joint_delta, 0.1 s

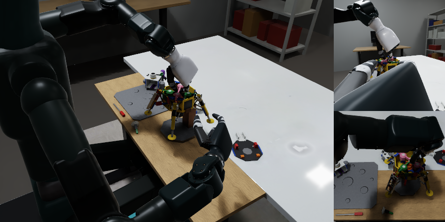R joints -8 -55 -4 -3 34 -6 33, 400 -297 261, 31 94 16, 95 -31 -2, 42, tips -28 49 215, -21 106 209, -28 67 143, -46 80 131, -69 90 130. L joints -104 10 -91 14 11 16 -53, 459 -61 203, 6 25 -97, 74 -66 -13, 4, tips 10 82 216, 3 109 212, 16 74 153, 34 84 140, 58 94 142. Camera -34 -789 747, 42 69 -58, 85 -52 -1

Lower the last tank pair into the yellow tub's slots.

R500500500500500500500507t500500500i500499500m500500500 L500499499500500502499496t500500500
